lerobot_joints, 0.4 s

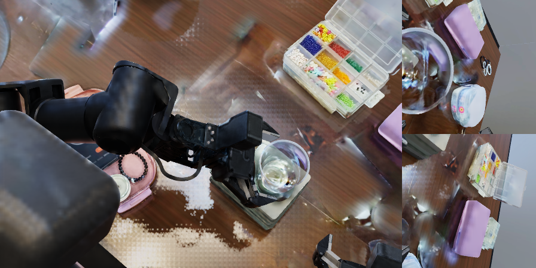R joints 21 -10 -23 -152 15 73 51, 360 -331 193, 78 22 -59, 27 -96 1, 107. L joints -27 15 -48 -122 42 64 11, 388 -150 195, 45 -74 -50, -86 -52 0, 107. Camera 93 -199 1027, 30 22 -93, 60 -80 0
{"right_j1.pos": 21.2, "right_j2.pos": -10.4, "right_j3.pos": -23.2, "right_j4.pos": -152.1, "right_j5.pos": 14.6, "right_j6.pos": 72.6, "right_j7.pos": 51.3, "right_grip.pos": 100, "left_j1.pos": -26.6, "left_j2.pos": 15.1, "left_j3.pos": -48.5, "left_j4.pos": -122.4, "left_j5.pos": 41.6, "left_j6.pos": 64.0, "left_j7.pos": 10.8, "left_grip.pos": 100}

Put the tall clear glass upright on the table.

{"right_j1.pos": 21.2, "right_j2.pos": -10.4, "right_j3.pos": -23.2, "right_j4.pos": -152.1, "right_j5.pos": 14.6, "right_j6.pos": 72.6, "right_j7.pos": 51.3, "right_grip.pos": 99, "left_j1.pos": -28.4, "left_j2.pos": 15.8, "left_j3.pos": -49.9, "left_j4.pos": -121.1, "left_j5.pos": 44.1, "left_j6.pos": 62.5, "left_j7.pos": 12.1, "left_grip.pos": 47}
